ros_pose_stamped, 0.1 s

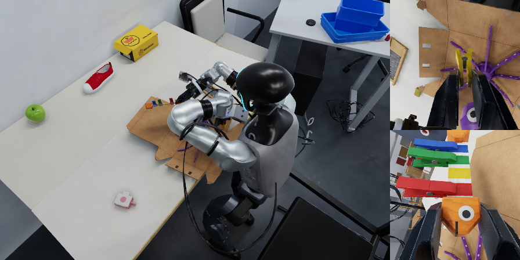R 367 -10 149, 29 90 -32, 39 -42 -82, 34. L 166 -39 155, 8 -24 -97, -39 89 -25, 12. Camera -145 516 958, 37 -46 -81, -78 -63 0
right_pose: {position: {x: 0.3666, y: -0.0099, z: 0.1488}, orientation: {x: -0.808, y: -0.086, z: -0.237, w: 0.532}}
right_gripper: {position: 0.0338}
left_pose: {position: {x: 0.1662, y: -0.0394, z: 0.1549}, orientation: {x: -0.202, y: 0.971, z: -0.125, w: 0.015}}
left_gripper: {position: 0.0120}

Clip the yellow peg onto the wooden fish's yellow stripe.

right_pose: {position: {x: 0.3667, y: -0.0098, z: 0.1489}, orientation: {x: -0.809, y: -0.086, z: -0.237, w: 0.532}}
right_gripper: {position: 0.0196}
left_pose: {position: {x: 0.1813, y: -0.0613, z: 0.1967}, orientation: {x: -0.194, y: 0.967, z: -0.165, w: -0.003}}
left_gripper: {position: 0.0000}
